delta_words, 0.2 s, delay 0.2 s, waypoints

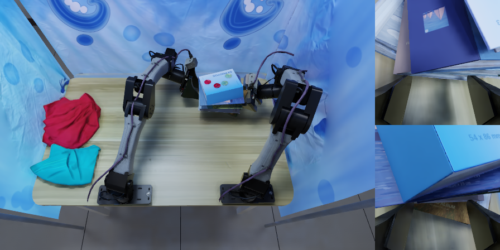R 239 790 560, -83 50 26, 14 -25 96, 78. L 56 817 614, 94 24 -23, -14 -34 -93, 82. Camera 880, 0 88 47, 100 0 0

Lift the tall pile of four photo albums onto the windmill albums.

R left 26 up 21 away 4 tipnear 2 cw 2 tipleft 9 close 1 L right 30 up 23 away 4 tipaway 3 cw 1 tipright 5 open 1
